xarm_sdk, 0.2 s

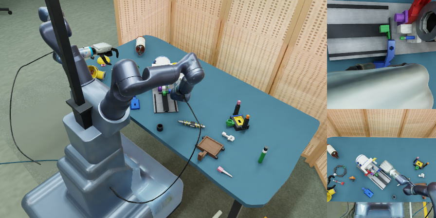R 472 -31 71, 1 26 -97, 67 71 20, 23, tips -10 93 117, -27 112 146, -30 77 98, -43 78 81, -58 81 72. L 339 373 128, 37 -45 -82, 93 13 35, 55, tips -2 84 128, 14 127 150, 17 78 90, 32 83 76, 51 85 69. Camera -399 -758 994, 52 50 -69, 70 -71 1
right.set_servo_cartesian([472.5, -30.8, 71.3, 168.3, -9.6, 138.5])
right.set_gripper_position(200)
right.move_thumb(-10.0, 92.7, 117.0)
right.move_index(-27.1, 112.4, 146.5)
right.move_middle(-29.7, 76.6, 97.7)
right.move_ring(-42.8, 78.3, 81.3)
right.move_little(-58.4, 81.0, 72.1)
left.set_servo_cartesian([338.9, 373.5, 127.7, 156.8, 27.5, 86.5])
left.set_gripper_position(491)
left.move_thumb(-1.7, 84.2, 127.7)
left.move_index(14.5, 127.0, 149.8)
left.move_middle(16.8, 78.2, 90.4)
left.move_ring(31.8, 83.3, 75.8)
left.move_little(50.5, 85.5, 68.5)

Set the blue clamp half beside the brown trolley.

right.set_servo_cartesian([470.3, -7.5, 65.5, 168.1, -9.9, 138.7])
right.set_gripper_position(247)
right.move_thumb(-9.8, 93.1, 116.1)
right.move_index(-27.1, 112.3, 146.5)
right.move_ring(-42.9, 78.2, 81.4)
left.set_servo_cartesian([339.0, 373.5, 127.8, 156.7, 27.4, 86.5])
left.set_gripper_position(535)
left.move_thumb(-1.8, 84.8, 126.9)
left.move_index(14.5, 126.7, 149.8)
